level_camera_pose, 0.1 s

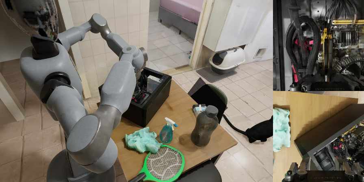R -20 606 681, -1 91 41, -44 -37 82, 48. L -20 920 1029, 0 100 0, -83 0 55, 8. Camera 973, 0 66 75, 100 0 0
R495651420499591541456463582048 L495730507500600500417500555008

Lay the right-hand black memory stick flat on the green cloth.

R495651420499591541456463582047 L495730508500600500416500555008
